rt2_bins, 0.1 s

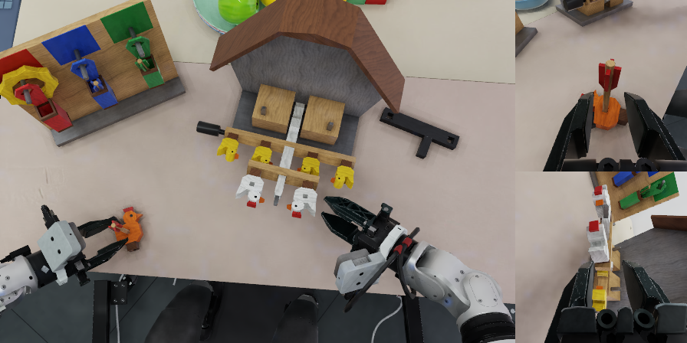R 260 -143 134, 51 79 -34, 55 0 84, 28. L 213 176 61, 54 -73 -43, -80 -60 2, 30. Camera 141 -49 820, 24 2 -97, 7 -100 0

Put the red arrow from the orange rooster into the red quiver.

0 128 128 128 128 128 128 167 128 127 128 128 128 128 157
